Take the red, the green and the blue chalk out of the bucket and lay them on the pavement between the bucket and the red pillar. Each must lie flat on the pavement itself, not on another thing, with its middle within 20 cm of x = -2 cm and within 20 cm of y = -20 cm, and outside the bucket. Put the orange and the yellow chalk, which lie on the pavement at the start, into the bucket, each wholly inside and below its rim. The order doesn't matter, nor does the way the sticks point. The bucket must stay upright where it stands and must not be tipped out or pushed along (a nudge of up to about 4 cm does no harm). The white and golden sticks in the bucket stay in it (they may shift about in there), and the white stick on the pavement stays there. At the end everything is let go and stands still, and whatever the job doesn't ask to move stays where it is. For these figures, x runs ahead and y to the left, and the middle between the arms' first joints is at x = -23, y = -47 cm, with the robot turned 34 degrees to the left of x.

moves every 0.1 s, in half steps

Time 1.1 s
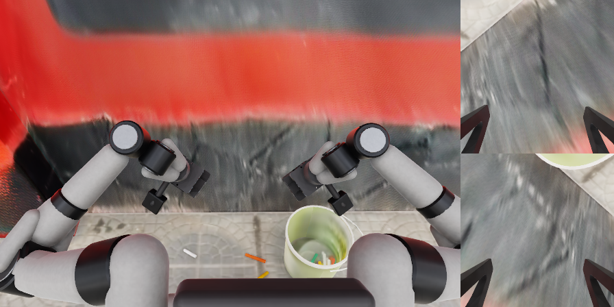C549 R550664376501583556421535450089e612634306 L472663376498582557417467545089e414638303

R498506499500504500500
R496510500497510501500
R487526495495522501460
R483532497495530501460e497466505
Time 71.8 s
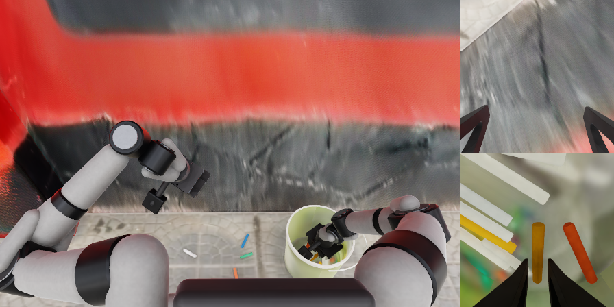C549 R577760365502600498442502581019e589634323 L472663376498582557417467545089e414638303

R495502497
R493502496
R493502496
R495500497
R495502497
R495502497
R495500497
R495502497
R495500497
R495500497
R495502497
R496502500
R497500498
R493502496
R493492496
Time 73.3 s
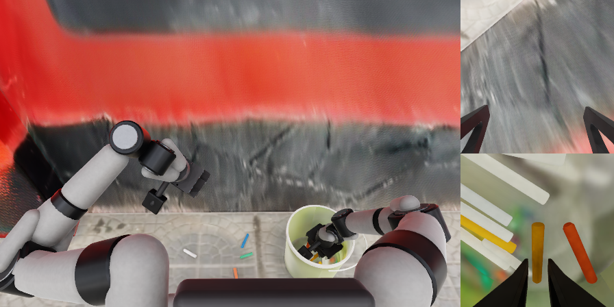C549 R576760365502600498442502581019e589633323 L472663376498582557417467545089e414638303

R495482497
R491450499
R501424503
R501398510
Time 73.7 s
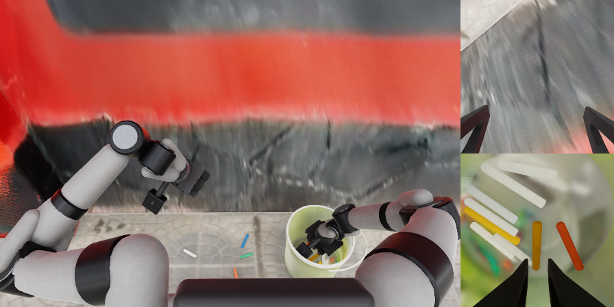C549 R574750364501600497441502580019e592625321 L472663376498582557417467545089e414638303

R503386511
R502380508
R502380508
R501382505500502500525
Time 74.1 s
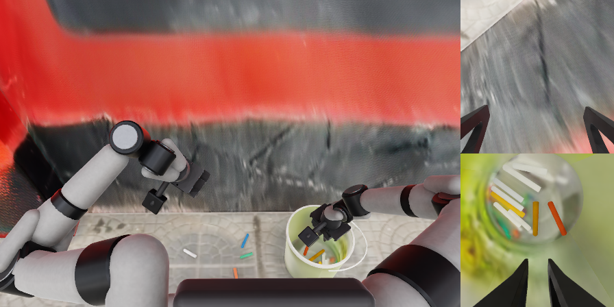C549 R574727365501600498441502581024e595607315 L472663376498582557417467545089e414638303

R501382503500502500525
R500386500500500500515
R500390500
R500418500
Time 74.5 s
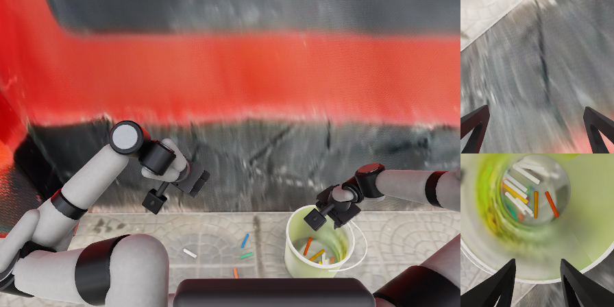C549 R574705366502600499441502581043e597594307 L472663376498582557417467545089e414638303

R501446498
R497478494
R493494492
R494498494
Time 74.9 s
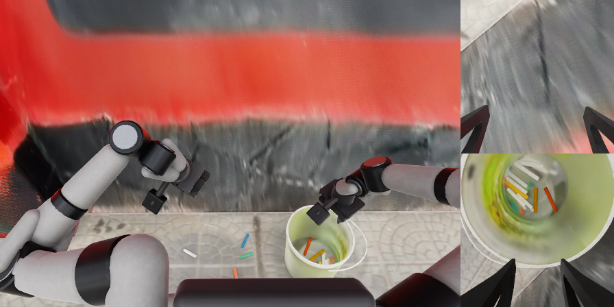C549 R575701366502600499441502581043e597591304 L472663376498582557417467545089e414638303

R494498494
R494498494
R494498494
R494498494
R496500495
R498500496
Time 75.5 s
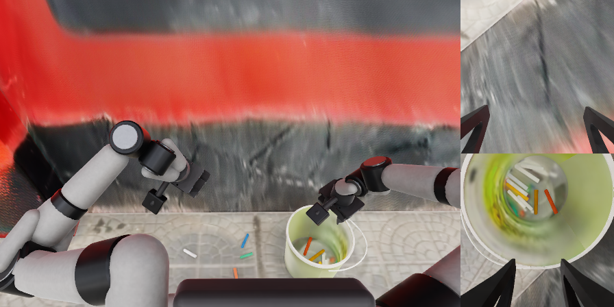C549 R574700366502600498441502581043e597591304 L472663376498582557417467545089e414638303

hold
hold
hold
hold
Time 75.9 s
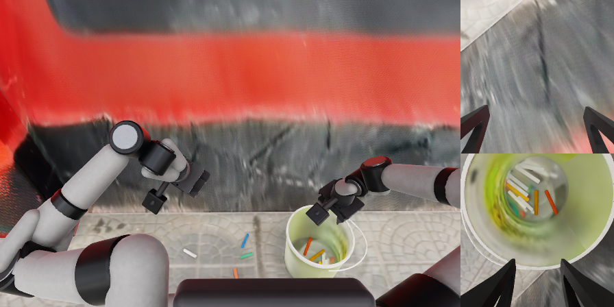C549 R574700365501600498441502581043e597591304 L472663376498582557417467545089e414638303

hold
hold
hold
hold
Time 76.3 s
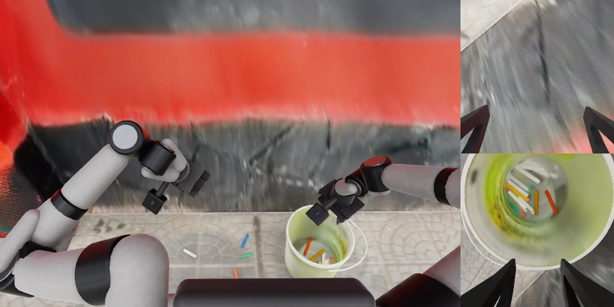C549 R574700365501600498441502581043e597591304 L472663376498582557417467545089e414638303

hold
hold
hold
hold
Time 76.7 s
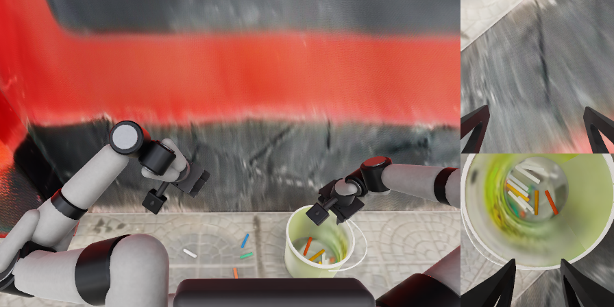C549 R574700365501600498441502581043e597591304 L472663376498582557417467545089e414638303

done
